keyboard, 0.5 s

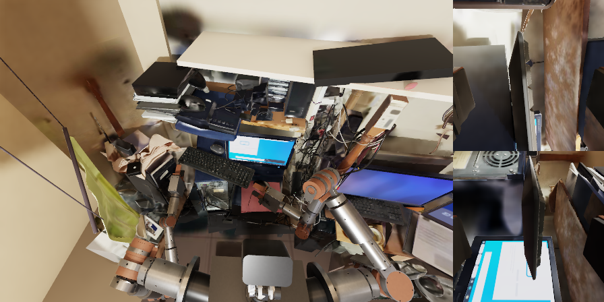R 138 922 491, -80 1 60, -1 -100 0, 72. L -281 921 622, 8 -21 98, -1 -98 -21, 72. Camera 1183, -1 77 64, 100 2 0

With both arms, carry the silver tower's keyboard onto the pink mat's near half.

R> a17 r1 w13 x11 L> d2 r1 w21 k4 x18
